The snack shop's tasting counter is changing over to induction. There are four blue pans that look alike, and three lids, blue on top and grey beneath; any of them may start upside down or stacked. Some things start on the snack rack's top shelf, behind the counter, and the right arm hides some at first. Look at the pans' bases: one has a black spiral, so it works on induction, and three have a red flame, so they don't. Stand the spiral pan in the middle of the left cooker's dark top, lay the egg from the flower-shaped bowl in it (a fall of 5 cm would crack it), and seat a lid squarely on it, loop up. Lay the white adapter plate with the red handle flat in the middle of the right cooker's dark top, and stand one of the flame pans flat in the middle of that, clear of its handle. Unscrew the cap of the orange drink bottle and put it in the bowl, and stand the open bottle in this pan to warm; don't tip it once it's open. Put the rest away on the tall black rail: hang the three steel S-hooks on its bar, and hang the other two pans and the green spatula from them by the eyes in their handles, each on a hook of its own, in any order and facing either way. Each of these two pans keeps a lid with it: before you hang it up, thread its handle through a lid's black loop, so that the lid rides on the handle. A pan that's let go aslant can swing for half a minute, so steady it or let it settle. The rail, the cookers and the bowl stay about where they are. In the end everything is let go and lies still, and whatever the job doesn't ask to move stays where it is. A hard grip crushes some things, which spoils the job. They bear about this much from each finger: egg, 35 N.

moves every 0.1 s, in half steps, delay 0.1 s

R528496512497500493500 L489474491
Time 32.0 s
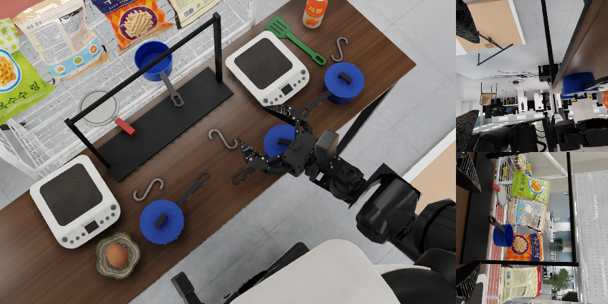C571 R503720345420511559560504580093e616697246 L525745270572524565526404507093e512707168

R553490525491500488500 L480452483507494500500
R539488521496500491500e549472532 L487466487506494501500
R512490507e530484528 L497492493
R500502496
R499502497
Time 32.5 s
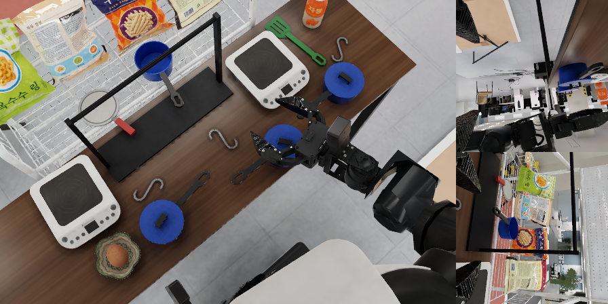C571 R510718348421518558560503580093e623693250 L523739268570522568527404504093e513706165

hold
hold
R528496512495498492494 L479500499499500509492
R554492523491498488494 L458498496499500518492
R568480534493500484494 L447498496500500523493
R547488523495500490500 L462498498500500516500
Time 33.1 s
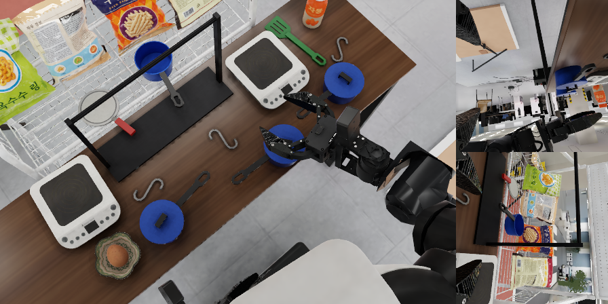C571 R517718351421525556559504581089e627690252 L518739268567529568535406505087e508706163

R545484522497500489495 L463496499501500514492e458504489
R557490525492500486500 L453498497500500519492
R566482533493498484500 L445498497498500522494
R547486523496498488500 L464496502500500516500e459500491
R548486525496500488500 L461496500500500516494
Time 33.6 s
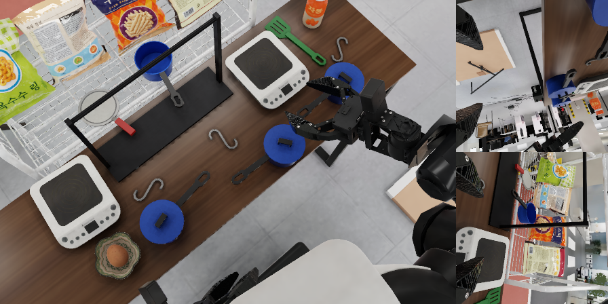C571 R530715357425538554559503581084e634683256 L507738267562540568549413506078e498707160

R557488525491500488500 L453496497499500521494
R567484536491500483500 L443490501500500523495
R547490526496500488500 L462494501501500514500
R549488527496500488493 L460492501501498514500
R560492525489500487493 L452492499499498521500
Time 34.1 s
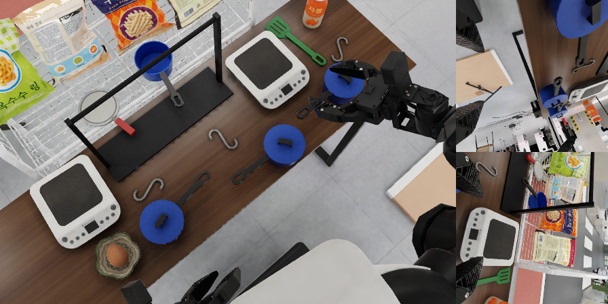C571 R543713363429550550558502581084e638678263 L497737267555549568562422507072e489707158

R571482538493500484494 L441486502500498523500
R550490526495500490500 L460492501501500514500e458490489
R550490526495502490495 L460490501501498514500
R560492525490500485500 L450488498498498520500
R570486535491500483500 L441478504501498522500e453490497
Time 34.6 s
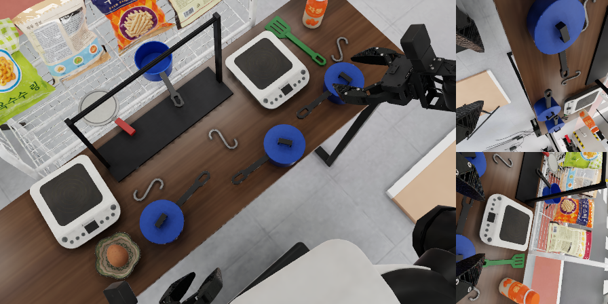C571 R557710369435561545558502582076e642671270 L485735267544558568574433508072e480705158

R550490526495500490500 L457486502501498514500
R549492523493502489500 L460486501500498516500
R560492525489500487500 L451478501499496521500e456484492
R568482534490500485500 L441472502500496523500e443476486
R553492525493502489500 L461482500500498516500
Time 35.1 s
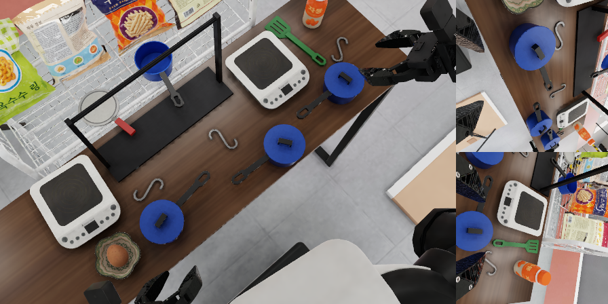C571 R571707375442572539557501582074e645662278 L472730267532565569584447511072e470702157

R522494513 L457474502500498516500
R506502501 L444466499499496521500e437462481
L436462501500494523500e428446468
L446466493497496524500
L446462493497496524500
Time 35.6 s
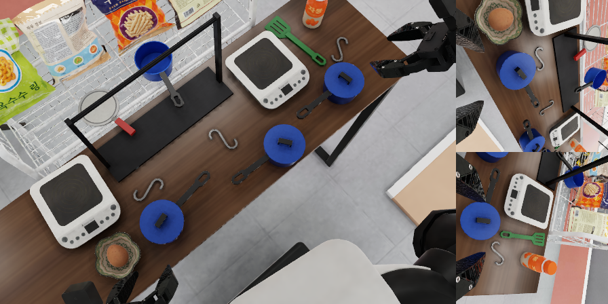C571 R575707378445574538557501582074e645659281 L459723267517570569592464515072e456694153

L447462496498496522500e440436475
L448462494497494524500e441426469
L453470485494494525500
L462472489496496519500
L474480496498496511500
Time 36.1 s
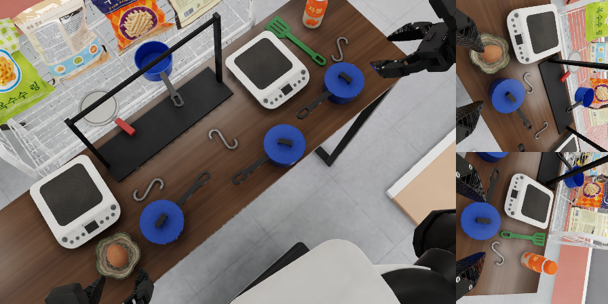C571 R575707378445574538557501582074e645659281 L445714264498574567597484521072e444680148

L479484497498496511500e481466489
L479484497498498511500e481464489
L479486492498498511500
L481486496499496509500
L488490497499498506500
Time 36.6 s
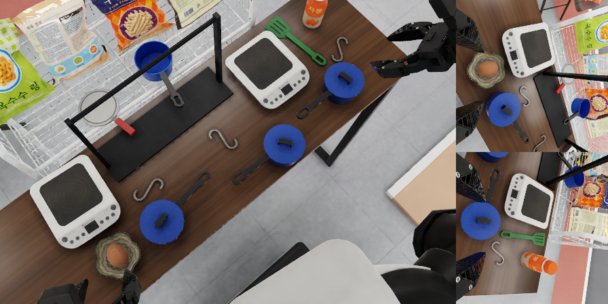C571 R576707378445575538557501582074e645659281 L439709263489574566597494524072e440674146

L488492497499500506500
L488492497499498506500
L488490497499498506500
L489490498500498504500
L494494499
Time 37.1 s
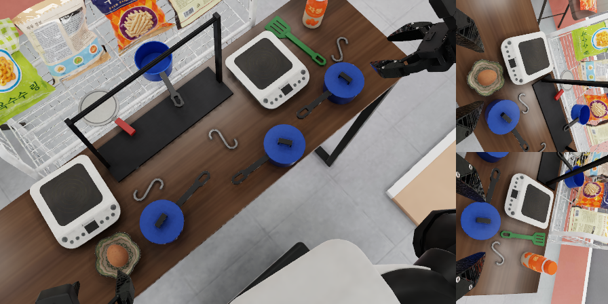C571 R576707378445575538557501582074e645659281 L436707262484574565597499525072e438671146

hold
hold
hold
R473506495502500501487
R443512489502500501487
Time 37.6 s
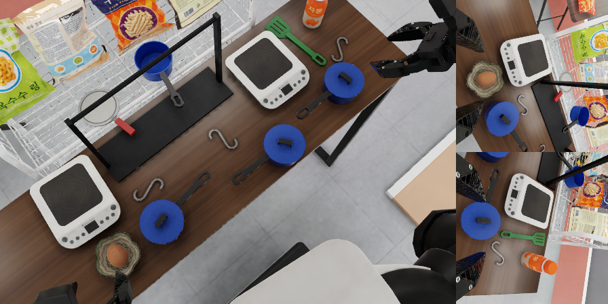C571 R575707378445574538558501581073e645659281 L436707262483574565597500526072e438670146

R424516480501498503489
R446510486501498503495
R446510486501498503489
R436512487503500502490
R422514478502498504492
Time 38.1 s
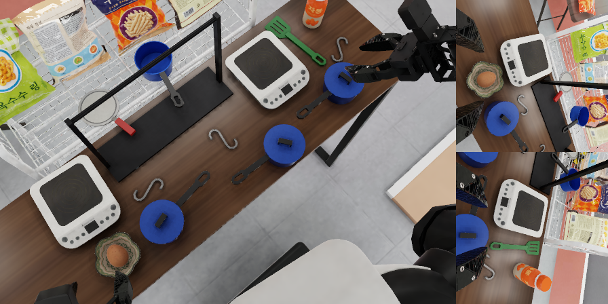C571 R561711375445573540559500581058e642665285 L436707262483574565597499526072e438670146

R447510484
R447510487502498501492
R436514487502500501493
R423516477501498503495
R447510484
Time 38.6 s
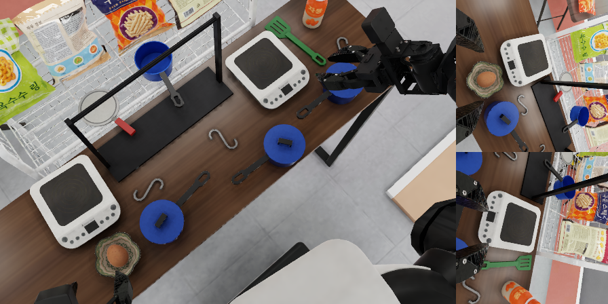C571 R546714372444572542560500580048e637670290 L436707262483574565597499526072e438670146

R447510484
R436512487502498504500
R425516481
R448510485
R447508487501500503500
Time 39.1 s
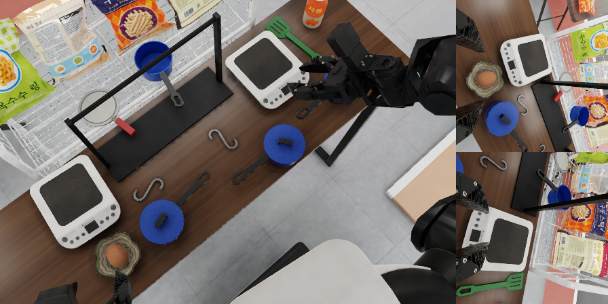C571 R531718368443570542559500581047e632675296 L436707262483574565597499526072e438670146

R436512490
R425518481
R449510488501500503500
R449508488
R435514484502500504500
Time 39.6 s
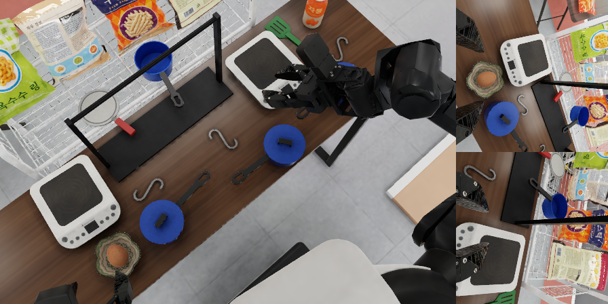C571 R518721366442569543560500580047e624679302 L436707262483574565597499526072e438670146

R424516480
R448512485
R449508488501500503500
R438514486
R425518478501498503500
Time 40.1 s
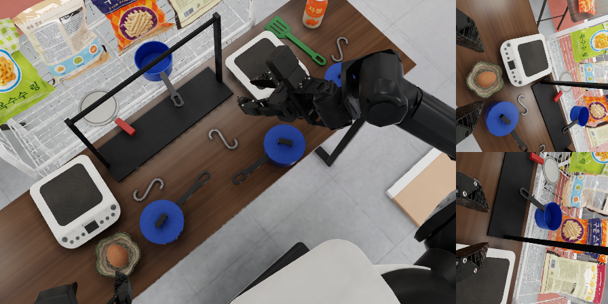C571 R503724363441567545560499580047e614685305 L436707262483574565597499526072e438670146

R447510487
R450510486501500503500
R439512489
R425518478500500504500
R449510488
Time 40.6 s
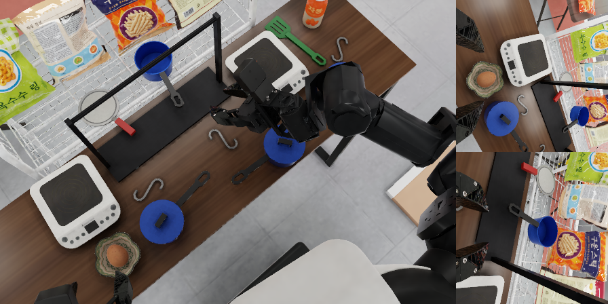C571 R488728359440566546561499580047e601693306 L436707262483574565597499526072e438670146

R448512485
R439512489503502502500
R426516479
R449510483
R449508488
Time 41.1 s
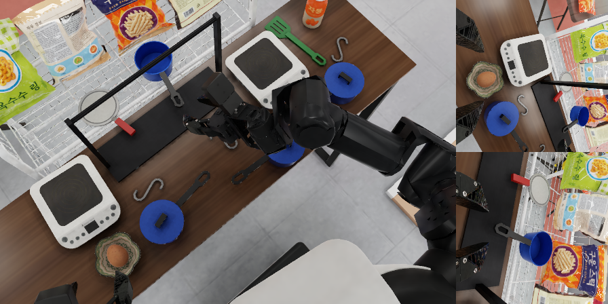C571 R473732355440565547561499579047e588698305 L436707262483574565597499526072e438670146

R437512488502500504500
R426516479
R451512484
R449510488501500503500
R437512488
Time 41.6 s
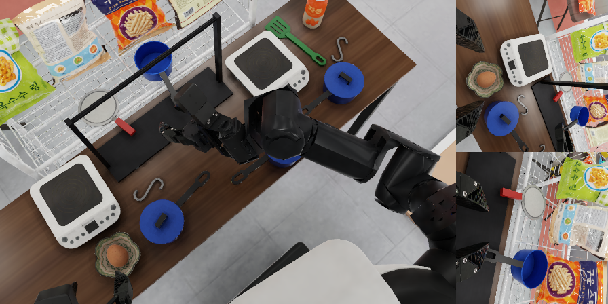C571 R460735353439563548561499579047e577700303 L436707262483574565597499526072e438670146

R428516475501500503500
R447510487
R458510489
R460506492
R461504488
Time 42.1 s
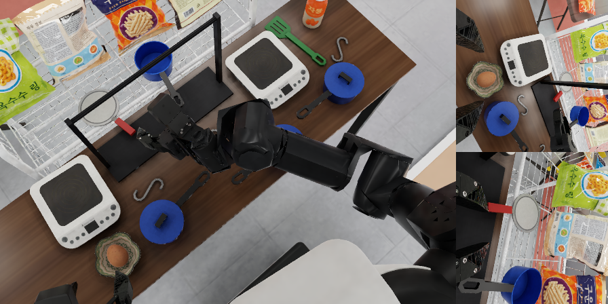C571 R447738350439562549562499578047e566700301 L436707262483574565597499526072e438670146

R468504490e484490511
R475504492501500503500e491490515
R482504499
R486506496
R483500497
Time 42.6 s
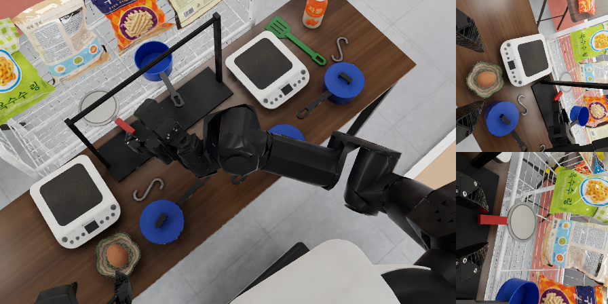C571 R441740349438561549562499578047e562699302 L436707262483574565597499526072e438670146

R481500493
R483500494
R487500494e496490514
R492498498e501490517
hold
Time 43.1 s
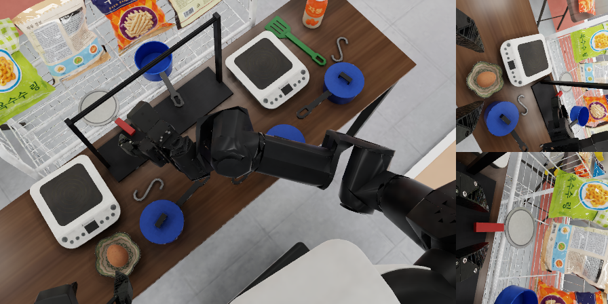C571 R437740347438561549562500579047e559698303 L436707262483574565597499526072e438670146

hold
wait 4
R488512509
R479520515
R478522513499500502500
R486512503
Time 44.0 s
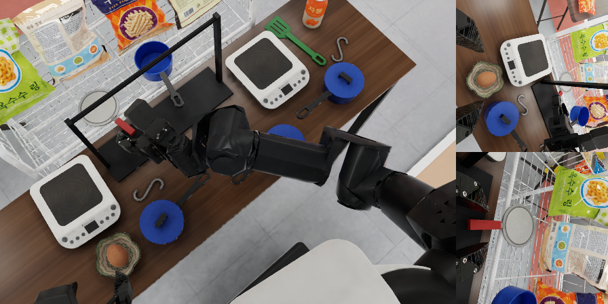C571 R435743350438561550562500578047e557696304 L436707262483574565597499526072e438670146

R489510503
R485508502e488488512
R486508503e489486514
R492510509
R491510506
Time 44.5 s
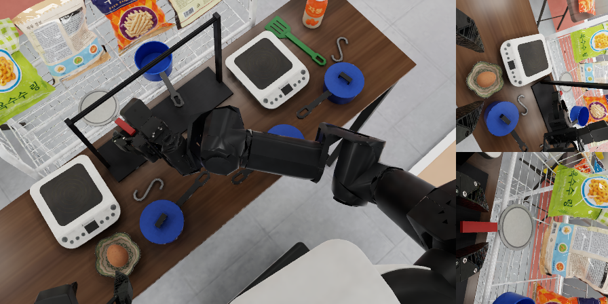C571 R432746352437560549562500578047e555695306 L436707262483574565597499526072e438670146

R488510504502502501500
R486508501
R490506497500500500460e494490510
R497500498500498500460e499490513
R500498500500498500462
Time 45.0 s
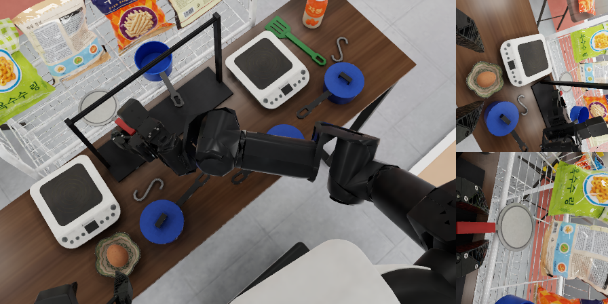C571 R430748353438560550563500578029e552693306 L436707262483574565597500526072e438670146

R500500500500500500480
R499498497500500500485
R499500497500500500485
R498500496500500500485
hold
